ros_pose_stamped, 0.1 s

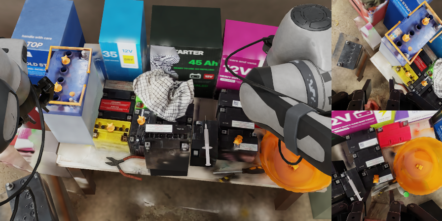R 452 -222 265, 6 -1 -100, -44 -90 -2, 34. L 410 298 338, 26 2 -96, 68 -72 17, 34. Camera 11 10 1049, 49 1 -87, 0 -100 -1
right_pose: {position: {x: 0.4518, y: -0.2222, z: 0.2649}, orientation: {x: -0.973, y: 0.229, z: -0.031, w: 0.001}}
right_gripper: {position: 0.0335}
left_pose: {position: {x: 0.4102, y: 0.2983, z: 0.3383}, orientation: {x: 0.918, y: 0.374, z: 0.127, w: 0.040}}
left_gripper: {position: 0.0338}

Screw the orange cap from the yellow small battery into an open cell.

right_pose: {position: {x: 0.4664, y: -0.2061, z: 0.2370}, orientation: {x: -0.967, y: 0.254, z: -0.007, w: -0.001}}
right_gripper: {position: 0.0337}
left_pose: {position: {x: 0.4314, y: 0.2756, z: 0.3317}, orientation: {x: 0.886, y: 0.450, z: 0.103, w: 0.042}}
left_gripper: {position: 0.0341}
